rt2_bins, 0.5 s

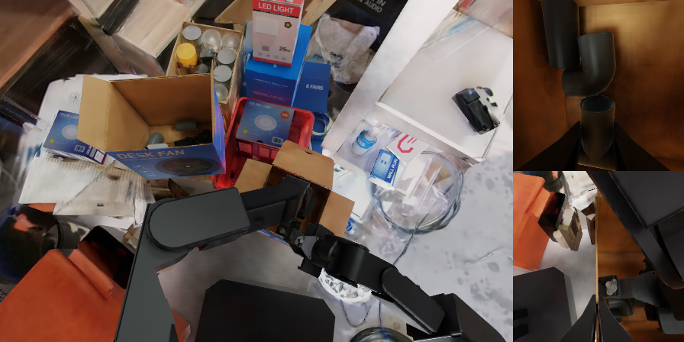R 386 17 304, 18 66 -73, 97 -26 0, 2. L 484 -5 161, -10 -17 -98, 25 95 -19, 29. Camera 349 86 976, 27 5 -96, 17 -99 0

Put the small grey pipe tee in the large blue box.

0 128 128 128 128 128 128 255 129 136 207 91 148 127 255
